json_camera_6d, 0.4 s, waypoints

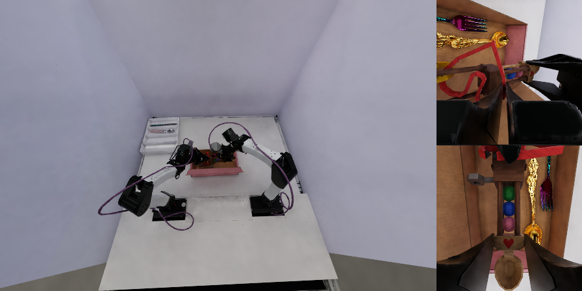R 33 84 926, -57 44 70, -5 -86 50, 40. L -71 82 925, 67 -22 71, 52 -54 -66, 4. Camera 957, 1 -54 -84
{"right": {"position": [0.033, 0.084, 0.926], "rotation": [-0.823, -0.249, -0.510, -0.051, -0.862, 0.505], "gripper": 0.040}, "left": {"position": [-0.071, 0.082, 0.925], "rotation": [-0.526, -0.813, 0.251, 0.520, -0.540, -0.661], "gripper": 0.004}}

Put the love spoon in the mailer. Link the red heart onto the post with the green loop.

{"right": {"position": [0.028, 0.105, 0.958], "rotation": [-0.749, -0.300, -0.591, -0.052, -0.862, 0.504], "gripper": 0.000}, "left": {"position": [-0.069, 0.081, 0.949], "rotation": [-0.530, -0.828, 0.184, 0.579, -0.512, -0.635], "gripper": 0.000}}
